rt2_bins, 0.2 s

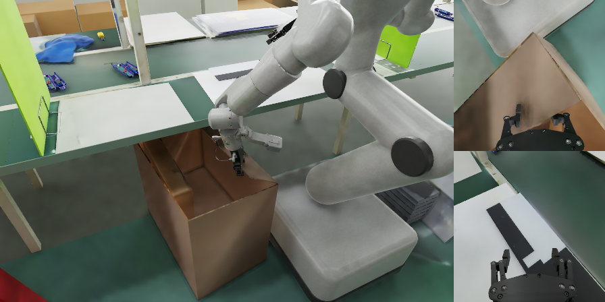R 361 101 142, 45 64 -62, 82 -58 0, 69. L -20 424 -136, 18 -31 -93, -81 49 -32, 46. Camera -718 807 553, 71 -33 -62, -42 -91 0

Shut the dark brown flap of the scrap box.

0 128 129 128 128 128 128 0 127 135 116 128 128 128 91
